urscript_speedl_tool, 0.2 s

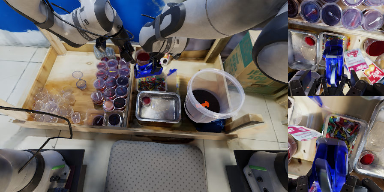R 44 669 509, -20 98 -5, 19 -1 -98, 57. L -53 569 502, 39 92 -2, -10 6 99, 78. Camera 830, 0 90 45, 100 0 0

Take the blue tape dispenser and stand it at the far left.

speedl(in_tool([-0.023, 0.002, 0.006, 0.03, -0.01, 0.20]), a=5) # right
rq_move(206) # right
speedl(in_tool([0.000, 0.000, 0.000, 0.00, 0.00, 0.00]), a=5) # left
rq_move(29) # left
